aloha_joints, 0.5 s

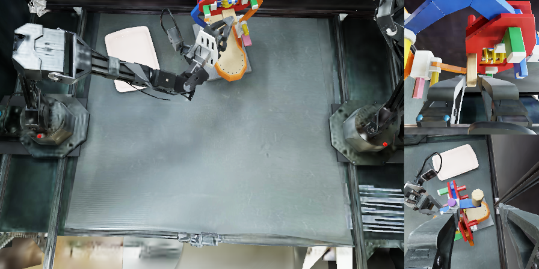R joints -53 18 -48 34 87 -41, 323 -62 400, 2 70 -71, 100 -3 -1, 50. L joints 7 21 16 116 62 135, 238 -47 215, 87 -50 2, -1 2 100, 14. Camera -284 22 937, 28 0 -96, 2 -100 1
[0.128, 0.367, 0.278, 2.020, 1.086, 2.349, 0.20, -0.922, 0.308, -0.840, 0.592, 1.527, -0.718, 0.71]

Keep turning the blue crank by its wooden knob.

[0.128, 0.367, 0.278, 2.020, 1.086, 2.349, 0.00, -0.886, 0.326, -0.814, 0.573, 1.476, -0.717, 0.72]
